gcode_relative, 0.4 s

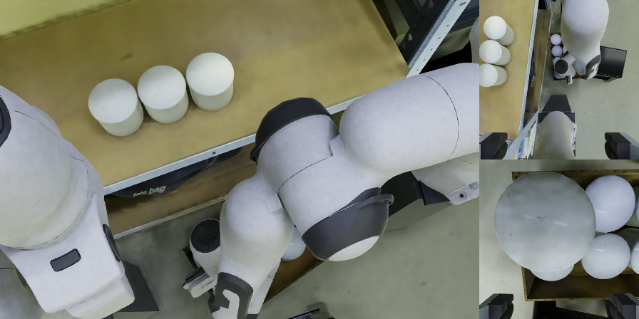R -43 86 208, -22 -7 -97, 22 -98 2, 78. L 8 211 905, 2 1 -100, -99 -13 -2, 78. Camera -130 93 1409, 28 -10 -95, -34 -94 0

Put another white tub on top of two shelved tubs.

T1 G91 G1 X0.2 Y0.4 Z0.2 A0.0 B0.0 C0.0 S78.0
T2 G91 G1 X0.0 Y0.0 Z0.0 A0.0 B0.0 C0.0 S78.0
